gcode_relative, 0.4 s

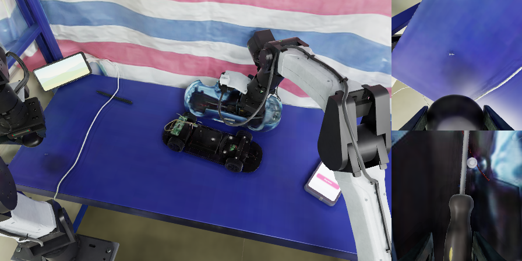R 451 -11 37, 5 33 -94, 99 -10 2, 34. L 199 451 121, 12 9 -99, 59 -80 0, 45. Camera -121 9 698, 58 11 -81, 20 -98 1

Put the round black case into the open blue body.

T1 G91 G1 X-4.5 Y-6.2 Z52.0 A1.9 B-2.2 C-3.8 S34.1
T2 G91 G1 X0.0 Y0.0 Z0.0 A0.0 B0.0 C0.0 S0.0
